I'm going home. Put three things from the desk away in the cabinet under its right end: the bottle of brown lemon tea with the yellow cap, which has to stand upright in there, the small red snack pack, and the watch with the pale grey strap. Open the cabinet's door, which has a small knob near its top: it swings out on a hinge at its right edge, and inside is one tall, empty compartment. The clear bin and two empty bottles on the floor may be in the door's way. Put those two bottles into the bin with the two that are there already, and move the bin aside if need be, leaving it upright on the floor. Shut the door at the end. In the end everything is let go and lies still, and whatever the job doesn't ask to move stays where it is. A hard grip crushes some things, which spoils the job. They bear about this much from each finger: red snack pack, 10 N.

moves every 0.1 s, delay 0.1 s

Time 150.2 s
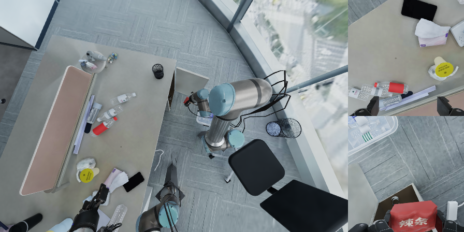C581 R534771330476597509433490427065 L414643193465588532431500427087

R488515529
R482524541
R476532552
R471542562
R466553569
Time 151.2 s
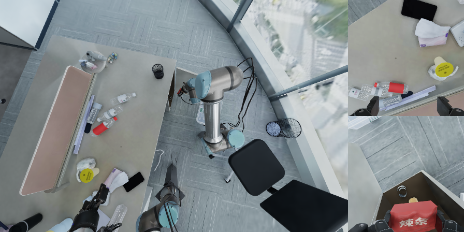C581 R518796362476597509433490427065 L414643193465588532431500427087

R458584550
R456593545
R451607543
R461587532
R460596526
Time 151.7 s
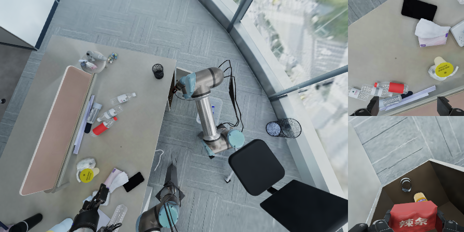C581 R505823378476597509433490427065 L414643193465588532431500427087

R460603519
R458615513
R457624505
R468597500
R470597492
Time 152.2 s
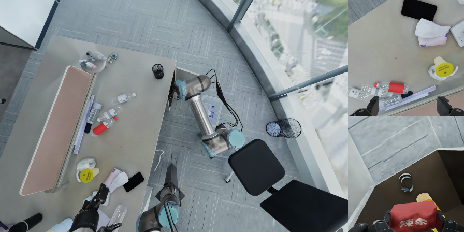C581 R493855384476597509433490427065 L414643193465588532431500427087

R474597485
R475602478
R477604472
R481600467
R485592464
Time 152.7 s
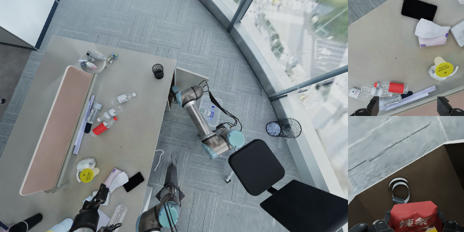C581 R485885380476597509433490427065 L414643193465588532431500427087

R489582462
R492570464
R495558467
R497545472
R498532479
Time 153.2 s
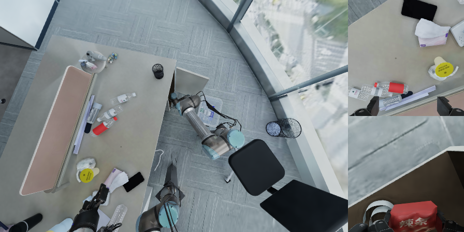C581 R481909370476597509433490427065 L414643193465588532431500427087

R499520486
R499512492
R500506496
R500503498
hold
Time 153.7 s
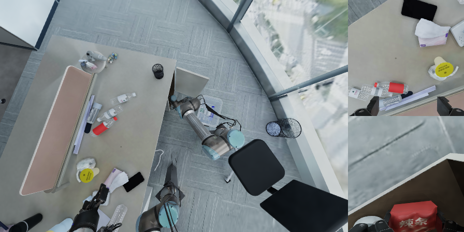C581 R481915366476597509433490427065 L414643193465588532431500427087

hold
hold
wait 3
R500500500500500501514
R500500500500500501514
R500500500500500501514
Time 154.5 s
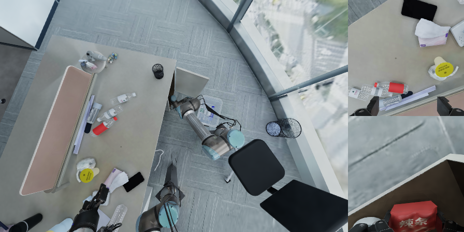C581 R481916366476597509433490427065 L414643193465588532431500427087

R500500500500500501513
hold
hold
hold
hold
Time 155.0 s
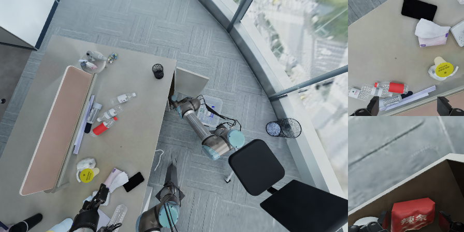C581 R481916366475596509433489427079 L414643193465588532431500427087

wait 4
R503489499
R505478498
R513456498501498500500
R520437500501496500500
R530424500501491500460
R537416500502487500460
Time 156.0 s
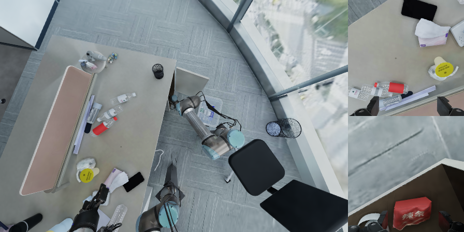C581 R484908364475597508434489426079 L414643193465588532431500427087

R530433500501489500460
R533431501502487501490
R535429501502486501460
R539422502502485501460
R531437502502488500462
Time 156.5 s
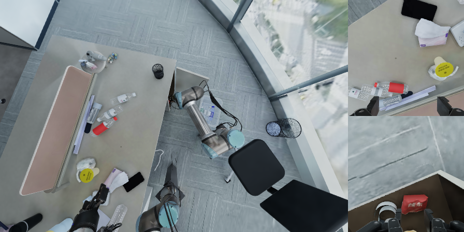C581 R494886364474596506444490418038 L414643193465588532431500427087

R533434502502487500462
R535431501502486500475
R540423501502484500489
R543417502502483501500
R534434502501486501500
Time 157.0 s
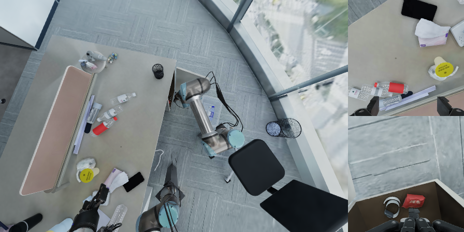C581 R505866364474596504457492410000 L414643193465588532431500427087

R535433501501486501500
R536431501501485500500
R540424501502484500500
R544417501502483500500
R534434501502487500500
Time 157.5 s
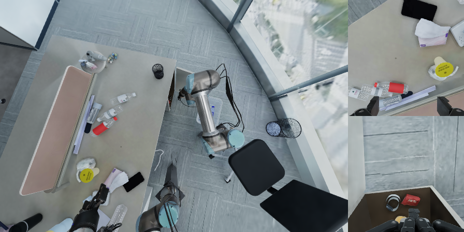C581 R517845364473596500472493404001 L414643193465588532431500427087

R535433501502486501500
R537431501501486501500
R541424501502484501500
R544418503502483500500
R534435502501486500500
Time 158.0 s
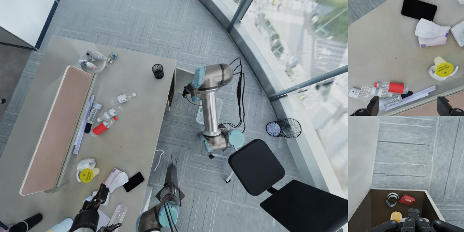C581 R528823364473596498487494401001 L414643193465588532431500427087

R535433503501486500500
R537431506501485500500
R541425508502484500500
R545419512502482500500
R535436510502486500500
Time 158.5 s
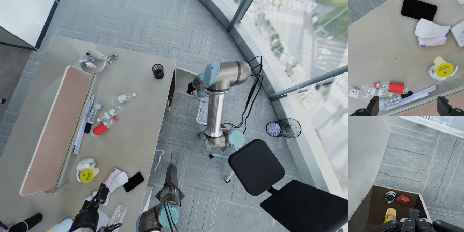C581 R540802366473596495503495400001 L414643193465588532431500427087

R536435512502485500500
R537433516502485500500
R541427520502483500500
R543422527502482500500
R534438523502486500500
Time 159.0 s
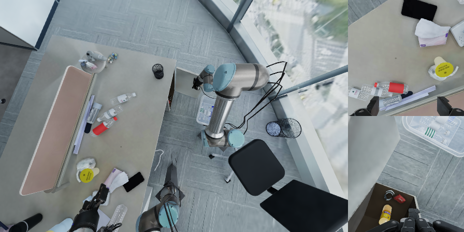C581 R550784369474596492518497402001 L414643193465588532431500427087

R534437526502485500500
R534438532502485500500
R537435539502484500500
R535438544502484500500
R533442545501485500500
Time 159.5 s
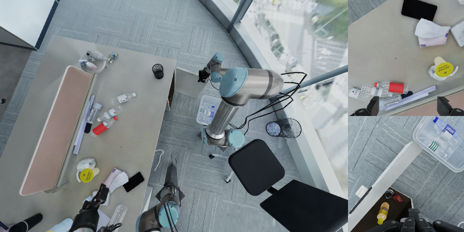C581 R562763378476596489535498406001 L414643193465588532431500427087

R527452541501488500500
R522462536501490500500
R515474525501493500500
R509483516501496500500
R505490509
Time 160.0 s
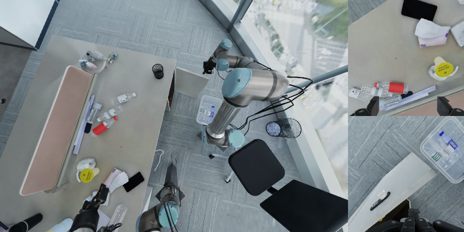C581 R570750390477597487547499411001 L414643193465588532431500427087

R503495505
R501497503
R501498502
R501498501
hold
